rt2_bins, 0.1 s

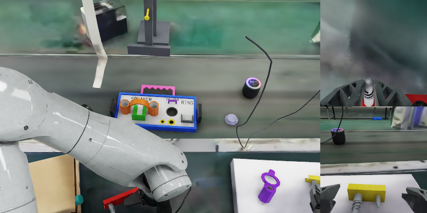R 269 -464 98, 94 -10 -34, -11 -99 0, 79. L 248 30 68, 8 14 -99, -41 91 10, 8. Camera 0 11 855, 58 -1 -81, 0 -100 1

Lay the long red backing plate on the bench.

0 128 128 128 128 128 128 0 130 126 129 125 143 120 255
